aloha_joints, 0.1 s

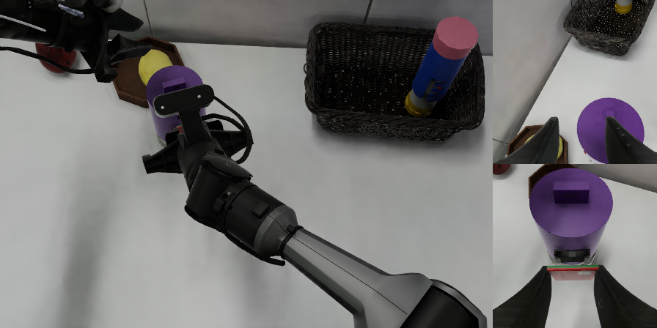R joints 55 119 -99 -39 40 56, 396 91 202, 67 27 -69, 38 -93 0, 33. L joints 2 113 -112 -42 68 81, 491 166 289, 38 -65 -66, -91 -41 -12, 32. Camera 16 -16 951, 41 3 -91, 7 -100 0
[0.027, 1.979, -1.951, -0.729, 1.191, 1.412, 0.32, 0.965, 2.079, -1.725, -0.682, 0.689, 0.976, 0.33]

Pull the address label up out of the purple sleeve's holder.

[0.027, 1.979, -1.951, -0.729, 1.191, 1.412, 0.32, 0.972, 2.069, -1.723, -0.674, 0.700, 0.969, 0.25]
